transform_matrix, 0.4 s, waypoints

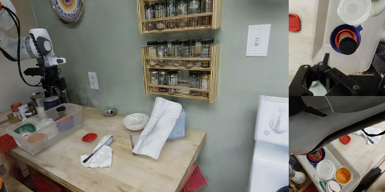R 473 313 196, -1 -1 -100, -17 99 -1, 87. Camera -62 -609 514, 78 52 -35, 53 -85 -9
matrix: -0.986 -0.169 -0.005 0.473 -0.169 0.986 -0.008 0.313 0.006 -0.007 -1.000 0.196; gripper: 0.087

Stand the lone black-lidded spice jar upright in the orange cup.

done
